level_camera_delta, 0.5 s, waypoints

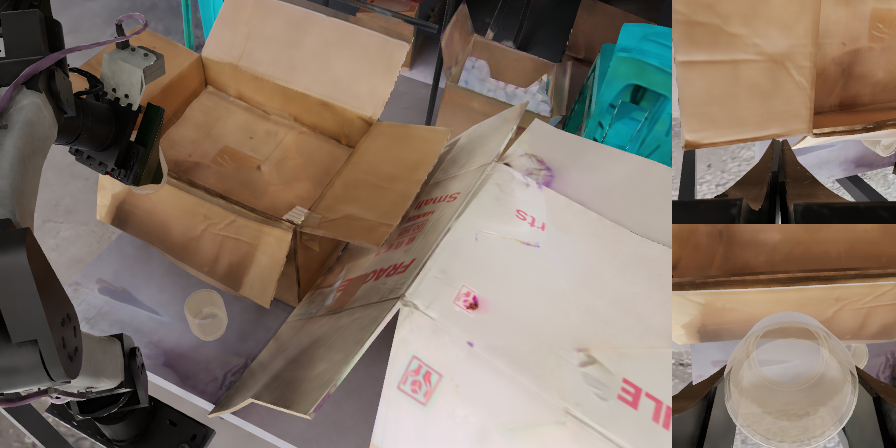R -255 580 559, 36 75 56, 85 -1 -53, 57. L -407 544 757, 49 79 37, 84 -31 -45, 0. Camera 870, 1 78 62, 100 -1 0

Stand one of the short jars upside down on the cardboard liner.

R655482613496489503488 L500500500500500500500
